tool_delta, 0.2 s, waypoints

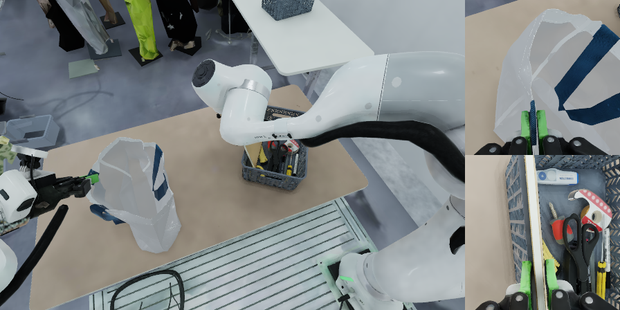R 62 624 484, 39 88 27, 91 -32 -25, 10. L -393 541 247, 29 70 66, 96 -19 -22, 6. Camera 774, -1 86 51, 100 1 0

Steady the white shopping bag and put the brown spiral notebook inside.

R520519449500500501490 L500500499500500500494
